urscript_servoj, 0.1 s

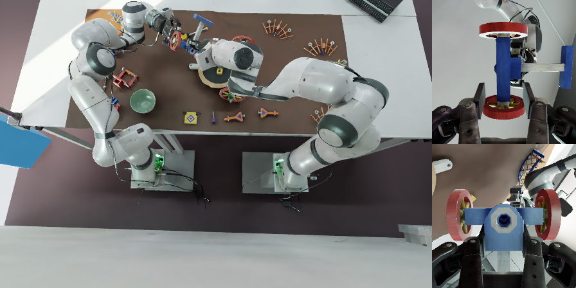R joints 38 -6 8 -127 -40 176 -87, 428 130 330, 59 57 -58, -13 77 63, 41. L joints 29 53 -45 -81 -51 59 -23, 495 201 285, -72 -65 24, 61 -43 66, 48. Camera -219 11 1142, 25 1 -97, 3 -100 0
servoj([0.6670, -0.1065, 0.1399, -2.2174, -0.6999, 3.0762, -1.5218]) # right
rq_move(137) # right
servoj([0.5016, 0.9165, -0.7912, -1.4115, -0.8815, 1.0226, -0.4002]) # left
rq_move(117) # left

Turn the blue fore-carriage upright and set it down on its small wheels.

servoj([0.6668, -0.1042, 0.1402, -2.2146, -0.7009, 3.0764, -1.5212]) # right
rq_move(254) # right
servoj([0.5069, 0.9034, -0.7909, -1.4312, -0.8838, 1.0288, -0.3933]) # left
